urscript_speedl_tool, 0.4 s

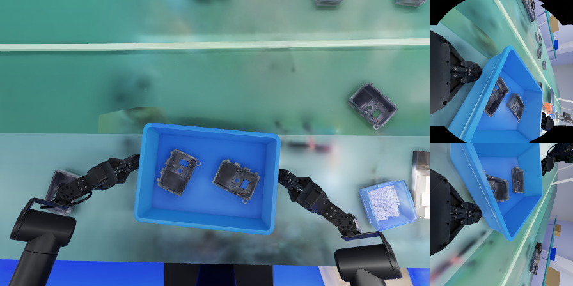R 188 828 -33, -58 64 51, 62 -6 78, 0. L -263 829 8, 66 64 40, 47 7 -88, 0. Camera 881, -3 100 7, 100 3 0

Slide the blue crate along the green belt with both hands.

speedl(in_tool([0.006, -0.008, 0.016, 0.00, 0.00, 0.00]), a=5) # right
rq_move(255) # right
speedl(in_tool([0.004, 0.004, 0.010, 0.00, 0.00, 0.00]), a=5) # left
rq_move(255) # left
